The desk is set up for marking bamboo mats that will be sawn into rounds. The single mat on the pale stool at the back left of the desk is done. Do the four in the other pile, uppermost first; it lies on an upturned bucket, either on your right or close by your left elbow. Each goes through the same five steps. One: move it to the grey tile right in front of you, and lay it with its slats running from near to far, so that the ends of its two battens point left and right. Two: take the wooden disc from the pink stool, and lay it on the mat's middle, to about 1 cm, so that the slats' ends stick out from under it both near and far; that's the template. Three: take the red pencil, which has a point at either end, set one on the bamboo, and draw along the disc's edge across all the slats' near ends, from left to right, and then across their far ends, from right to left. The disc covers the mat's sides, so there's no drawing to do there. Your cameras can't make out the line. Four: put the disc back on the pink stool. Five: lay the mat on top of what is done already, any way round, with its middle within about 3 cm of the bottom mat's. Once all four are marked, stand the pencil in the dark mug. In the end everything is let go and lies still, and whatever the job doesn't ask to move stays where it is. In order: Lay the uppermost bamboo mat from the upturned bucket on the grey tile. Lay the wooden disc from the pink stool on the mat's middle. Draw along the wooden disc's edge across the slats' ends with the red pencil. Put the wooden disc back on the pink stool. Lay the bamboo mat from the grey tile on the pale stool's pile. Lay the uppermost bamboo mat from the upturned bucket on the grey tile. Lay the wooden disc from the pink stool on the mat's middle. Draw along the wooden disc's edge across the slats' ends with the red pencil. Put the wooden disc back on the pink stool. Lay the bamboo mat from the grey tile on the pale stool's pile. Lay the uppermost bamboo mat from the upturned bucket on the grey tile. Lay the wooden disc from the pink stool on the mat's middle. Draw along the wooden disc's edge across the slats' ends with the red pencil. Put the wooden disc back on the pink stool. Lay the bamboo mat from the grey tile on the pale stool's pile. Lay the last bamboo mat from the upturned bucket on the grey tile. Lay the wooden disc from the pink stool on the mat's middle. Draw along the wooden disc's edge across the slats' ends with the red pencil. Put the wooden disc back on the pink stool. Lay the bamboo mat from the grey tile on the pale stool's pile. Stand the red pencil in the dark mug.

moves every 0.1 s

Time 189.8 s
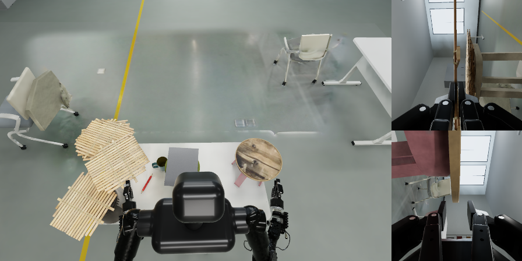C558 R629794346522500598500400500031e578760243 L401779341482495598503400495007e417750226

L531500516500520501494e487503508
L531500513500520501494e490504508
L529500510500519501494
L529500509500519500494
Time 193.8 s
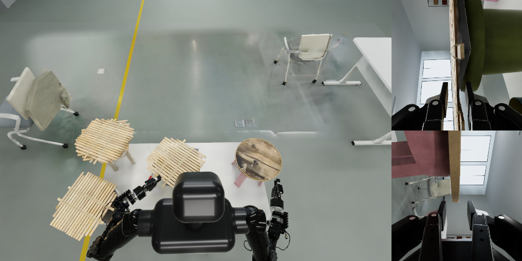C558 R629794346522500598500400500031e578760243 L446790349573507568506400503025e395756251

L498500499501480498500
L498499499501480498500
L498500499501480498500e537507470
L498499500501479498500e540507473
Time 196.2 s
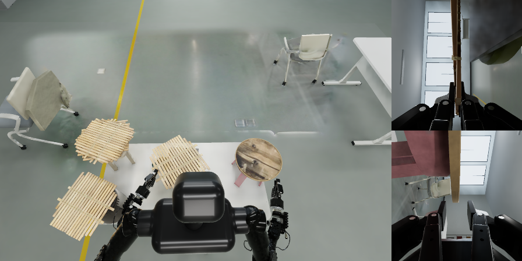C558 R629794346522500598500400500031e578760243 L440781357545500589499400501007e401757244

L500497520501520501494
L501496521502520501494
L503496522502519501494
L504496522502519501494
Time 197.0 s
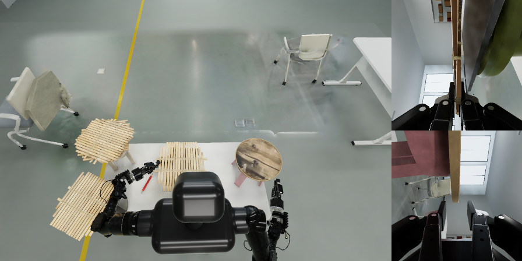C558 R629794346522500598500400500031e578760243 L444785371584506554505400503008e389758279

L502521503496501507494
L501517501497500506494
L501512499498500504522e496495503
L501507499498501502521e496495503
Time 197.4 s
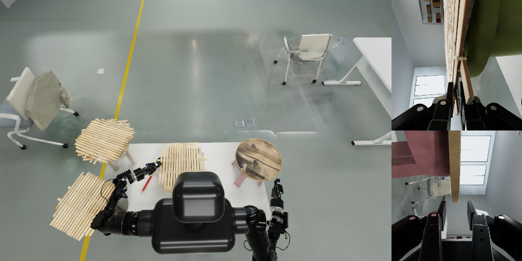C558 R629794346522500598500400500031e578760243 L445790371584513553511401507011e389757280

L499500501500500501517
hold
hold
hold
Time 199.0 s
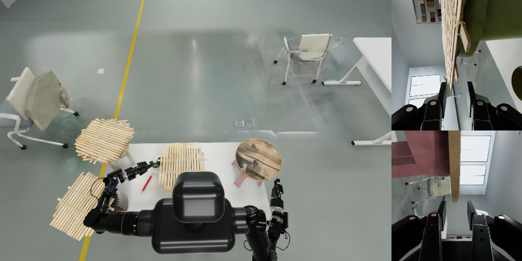C558 R629794346522500598500400500031e578760243 L432789371583517553515402509028e384750282

L494498501499500501500
L497499501
hold
hold
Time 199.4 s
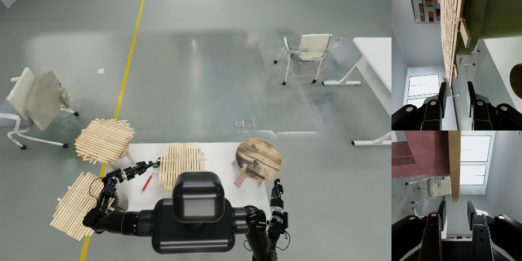C558 R629794346522500598500400500031e578760243 L431788371583519553516402510028e383749282

hold
R497500508
R494500515
R491499519
R491499517
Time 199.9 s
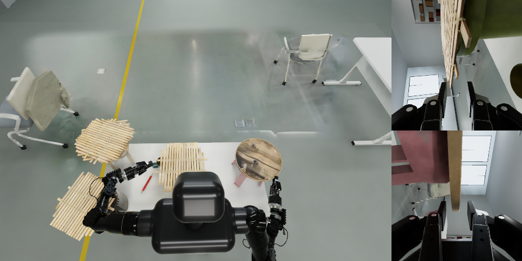C558 R626795351522500598500400500031e578761245 L431788371583519553516402510028e383749282

R494499510501500500468
R497499504501500500468
R499500501500500500480
R500500501500500500490
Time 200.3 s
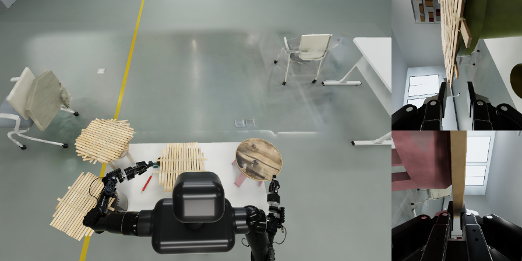C558 R625794353522500598500400500011e577762246 L431788371583519553516402510028e383749282

R500500500500500500490
R500500500500500500490
R500491500
R500482500
R501476499
R501476499
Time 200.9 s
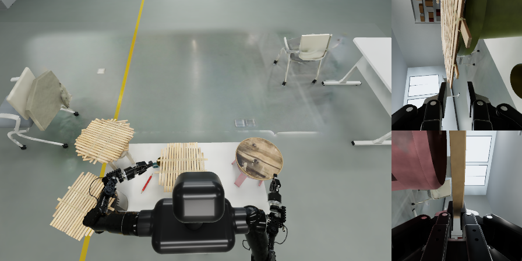C558 R625790353522501598501400501011e577760244 L431788371583519553516402510028e383749282

R501485500
R501493500
R501497500
R501497500
R501497500
R501497500
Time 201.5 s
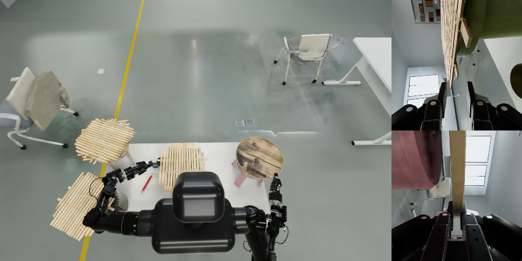C558 R625787353521501598500400501011e577759243 L431788371583519553516402510028e383749282

R501497500
R500498500
hold
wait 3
R488499502501498501490 L494503499501502506500
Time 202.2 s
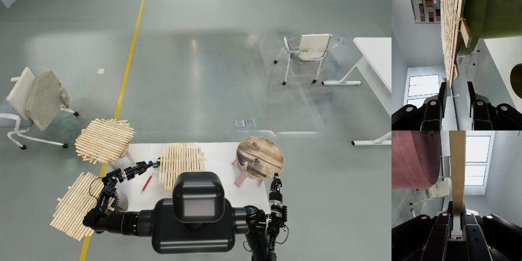C558 R625786353521500598500400500011e577759242 L430789371583520552517402510028e383749282

R476498504502495501490 L489506498501503511500
R467498506502493502490 L487509498501503513508
R465498506501492502490 L488512497501504514508
R463497506501491501490 L490514497501505514509
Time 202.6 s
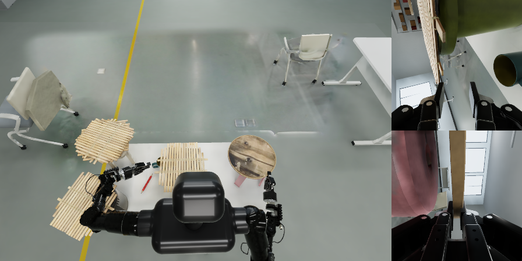C558 R612784356511498599502400498011e575759241 L426793370581534548535407507036e381745283

R463498506501491501490 L491515498501505514505e494486507
R463498506501492501490 L493516498501505514507e495487508
R463498506500492501490e503496497 L492514500501505514505
R464498506500491501490e506495497 L494517499501505514507
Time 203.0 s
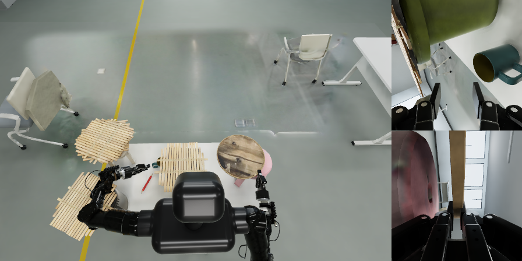C558 R597784358500497600503400497011e575758240 L424800368576550542554416504044e380742286

R465498506500491500490 L495518498501505514505
R464499507500490500490 L496519498501506513507
R463499508500490500490 L496519498501507513500
R463499508500490500490 L497519499501506513500e500494511
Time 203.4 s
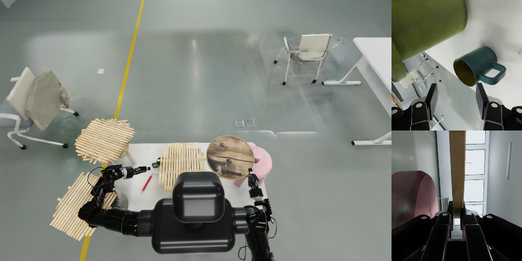C558 R584783360488497599503400498011e576758240 L422808367569562537568426499051e380741288

R462498508500490500490 L497519499501506513500e500493511
R463499508500489500490e509501507 L496516500501507513500
R463498509500489500490e511502509 L496517500501507513500
R464497509500489500490 L498519499501507512500
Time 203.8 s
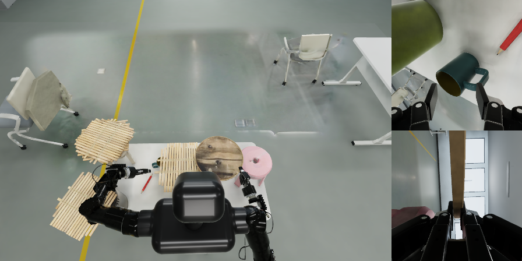C558 R568783363472498596504400499011e578759243 L420817366557576530581442491051e380740291

R463498509501488500490 L498520499500507512500
R462499508501488500490 L498520499500506512500
R464499508500489500490 L498519499501506512500
R463499508500489500490 L498520498501507512500
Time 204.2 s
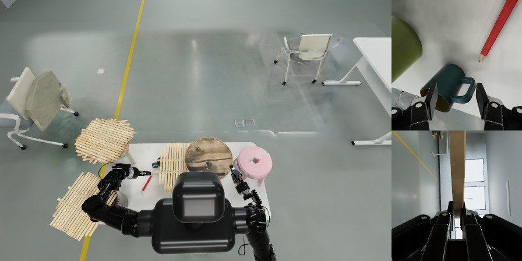C558 R553783366457497590504400499011e580761248 L418826365545586526589458483051e382741294

R462497507501488500490 L498520498500508512500e504500511
R463499507500488500490 L498519498500507513500e505500512
R464500507500488500490 L497517501501507513500
R463499507500488499490 L499518500501508512500
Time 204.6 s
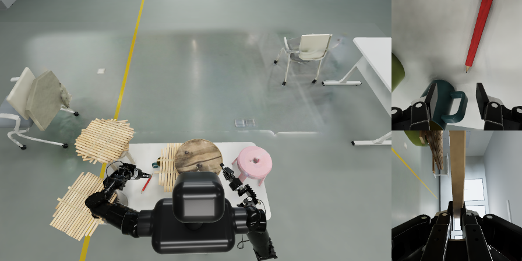C558 R540783368445497583504400500011e581764253 L417833364532592522593474475051e383742298

R464499507500489499490 L499519499501507511500
R477499505501493500490 L500512499500504507500
R481499504500494499490 L500510499500503506500
R479500504500494499490 L497511499500504507500
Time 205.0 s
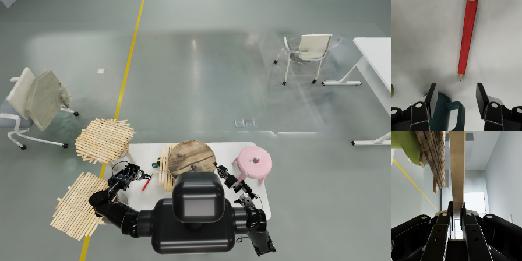C558 R528783370435499576502400500011e581767260 L416839364521596520593487467051e386744300

R477498503500493500490 L499512497500504506500
R484499503500495500490e503502512 L499509499500503505500
R487499503500496499490 L499507499500503504500
R490500503500497499490 L499506499500502504500
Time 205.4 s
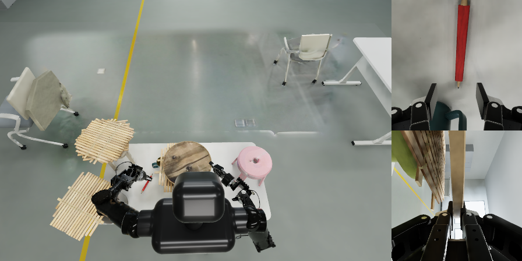C558 R522782370430499571502400500011e582768264 L415843363515597519593494463051e387745302

R490500502500497499490 L499506498500502504500
R490501501500497499490 L500506498500502503500e502498506
R491501501 L500506498500502503500e502498506
R491501501500497500490 L498503502500502503500
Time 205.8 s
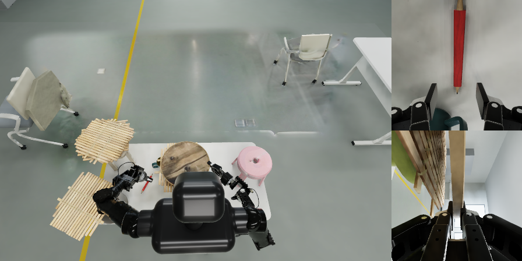C558 R520783371428500569500400500011e582768265 L415845362511598519592497461051e388745303

R491500501500497500490 L499504500500502503500
R494499501 L500503499
R496500501 L501502499
R497501500 L500502498
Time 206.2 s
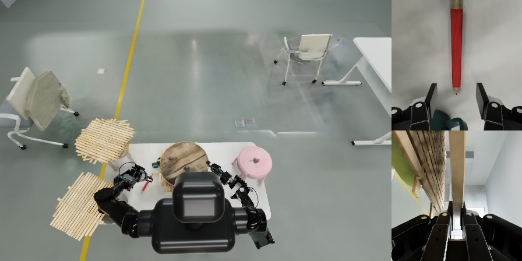C558 R518783371427500568500400500011e582769267 L414846363509598519591500459051e389746304

R497501500 L500501498
R498500500 L499501499
R498500500 L499501499
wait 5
R500506500
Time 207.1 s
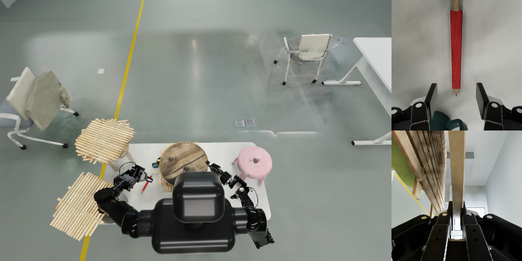C558 R517783371426500568500400500011e582769267 L414846363509598519591500459051e389746304

R500512500
R500513500
R500511500
R500510501
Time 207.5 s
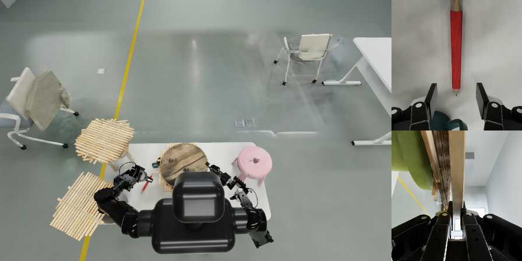C558 R517788371426499567501400500011e581769268 L414846363509598519591500459051e389746304

R500511501
R501508501499500499514
R501505500499500499514
R501502500500500499512
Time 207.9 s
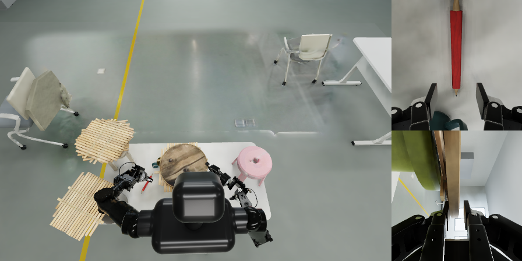C558 R517789371426499567502400500021e580770269 L414846363509598519591500459051e389746304

R501502500
R501503499
R501504499
R501504500
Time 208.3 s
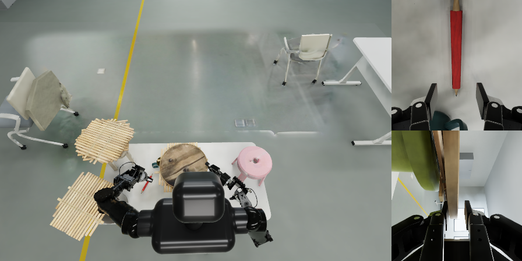C558 R517789371426499567501400500024e581769269 L414846363509598519591500459051e389746304

R508503500
R514501500
R517500500
R516501499
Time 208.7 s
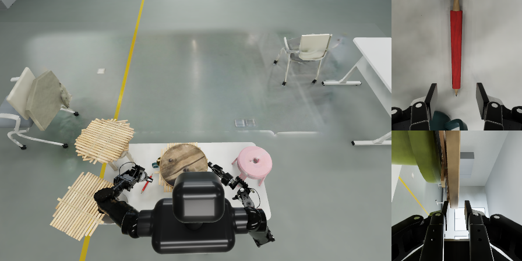C558 R522789371426499567501400500024e583769269 L414846363509598519591500459051e389746304

R509495499
R502489499
R494491499
R491498499
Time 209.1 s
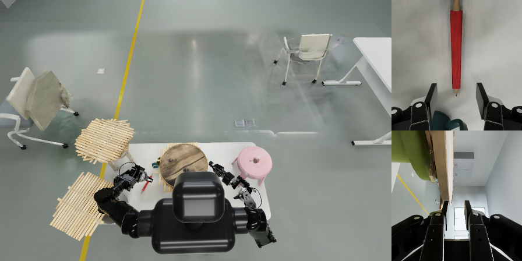C558 R522786371426499567500400500024e584768268 L414846363509598519591500459051e389746304

R489501500
R489499500
R503498500
R518497501
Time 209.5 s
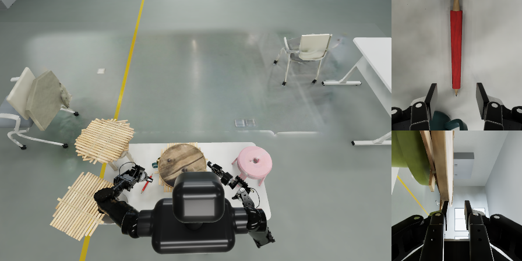C558 R521786371426499567501400500024e584768268 L414846363509598519591500459051e389746304

R531498501498500498500e522488501
R534499500497500496500e525485500
R535499499497499495500
R533499499496499495500
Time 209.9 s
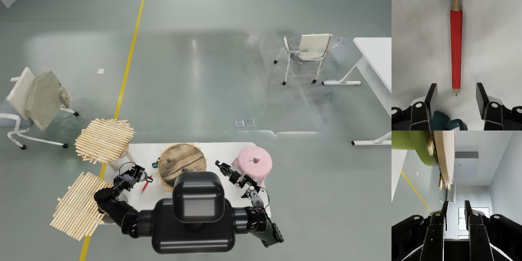C558 R534785372426504567497400504024e592763268 L414846363509598519591500459051e389746304

R521500499497500496500
R517500499498500497507
R518499499498500498507
R520500500498500498500
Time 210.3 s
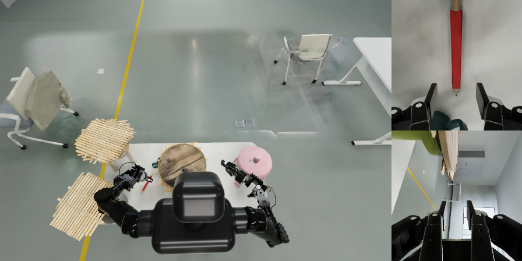C558 R541784372426508567494400506029e596760268 L414846363509598519591500459051e389746304

R515501499
R512500500499500498500
R510499500
R509500499499500498500
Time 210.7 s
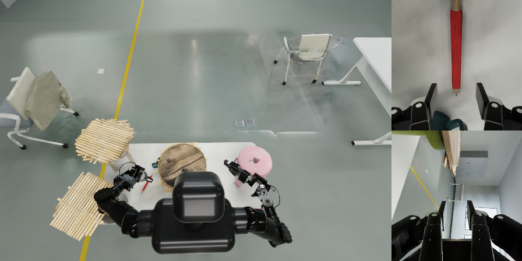C558 R546784372426511567492401508030e598758268 L414846363509598519591500459051e389746304

R508500499e509491501
R508500499498500499500e510491502
R508500500
R507501500
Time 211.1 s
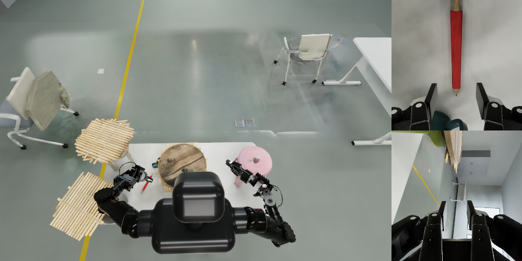C558 R549784372427513567491401509030e601755269 L414846363509598519591500459051e389746304

R504501499
hold
hold
hold
L501511502
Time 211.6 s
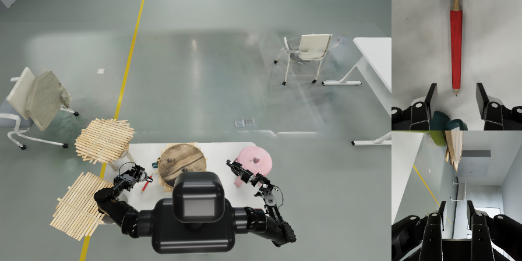C558 R550784372427513567491401510030e601754269 L414847363509598519591500459051e389746304

L501522504500501500500
L503523503
L504519504
L504513503
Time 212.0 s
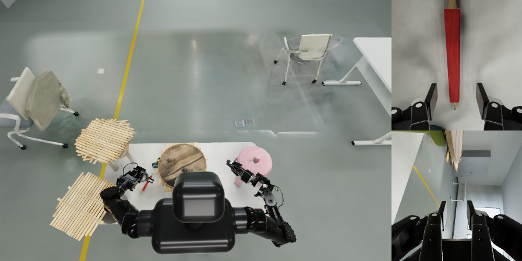C558 R550784372427513567491401510030e601754268 L414855364509598519591500458051e394750307

L503509502
L502504501500501500460
L501502500500501500460
L500500500500500500460
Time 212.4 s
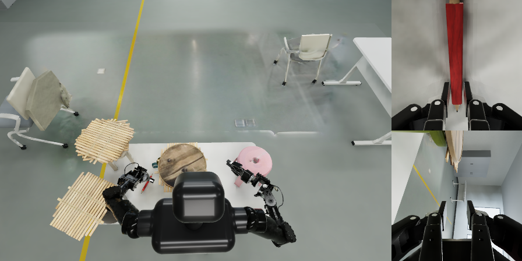C558 R550784372427513567491401510030e601754268 L415856365509598519591500457017e395751308

L498499498500499500479
L498499499500499500488
L499500498500500500488
L499501499499500500488
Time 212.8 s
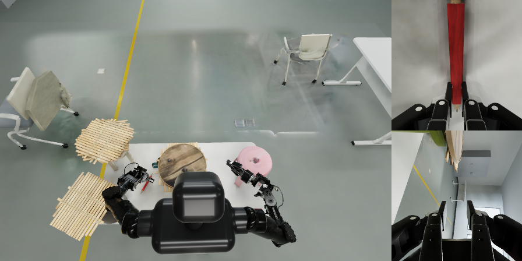C558 R550784372427513567491401510030e601754268 L415855365509598519591500458014e394751308

L499490499
L499479499
L499472502
L497473501
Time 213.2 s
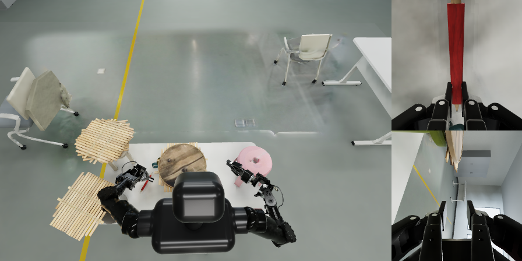C558 R550784372427513567491401510030e601754268 L416848364509598518591499458014e391747306

L497484501
L497494501
hold
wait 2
R498498500500498498500 L502494496500494496490
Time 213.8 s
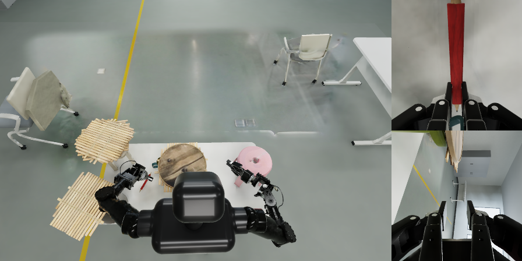C558 R550784372427513567491401510030e601754268 L415845364509598518591499458014e389746306

R496497500499496496500 L504488492500489492490
R494495501500495495494 L503486486498486490490
R494494502500495495494 L502485484497485489490
R494495501500495495491 L503483484497485489490
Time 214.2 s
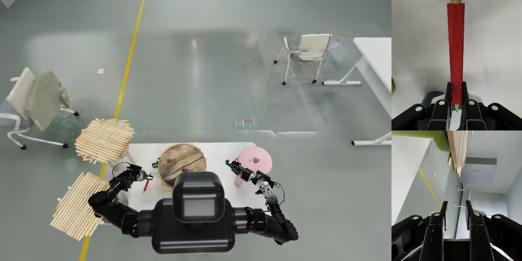C558 R548783372424519561483402510024e604752271 L419837362521595521596483478014e384743298

R494495501500495495494e511488510 L502483484497485489490
R493496500500495495492e512487510 L503483484496485488490
R495495501500495494495 L502483484495484488490e488485485
R495494501500495495493 L502482485495485489490e489483486
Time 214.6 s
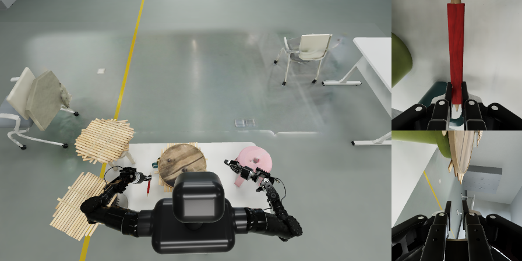C558 R546781372421525556476403509016e607748275 L422829357534591522594465501014e380739291

R494494501500495495495 L500480487495486489490
R494495501500495495494 L501480488494486488490
R494495500500495495500 L501481487493486489490
R494495500500496495500e508487510 L502480488493486488490
